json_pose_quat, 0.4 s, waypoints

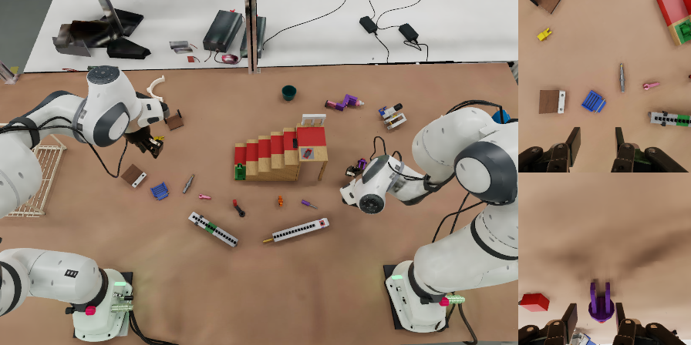R 421 -414 41, 67 -21 -71, 30 95 0, 46. L 381 333 286, 0 0 -100, -45 -89 0, 41. Camera -157 -10 1206, 44 0 -90, -2 -100 -1
{"right": {"position": [0.421, -0.414, 0.041], "rotation": [0.377, 0.142, 0.913, -0.057], "gripper": 0.046}, "left": {"position": [0.381, 0.333, 0.286], "rotation": [0.002, 0.973, -0.232, 0.001], "gripper": 0.041}}

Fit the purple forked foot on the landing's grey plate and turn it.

{"right": {"position": [0.431, -0.413, 0.019], "rotation": [0.367, 0.144, 0.917, -0.058], "gripper": 0.045}, "left": {"rotation": [0.001, 0.973, -0.232, 0.002], "gripper": 0.042}}
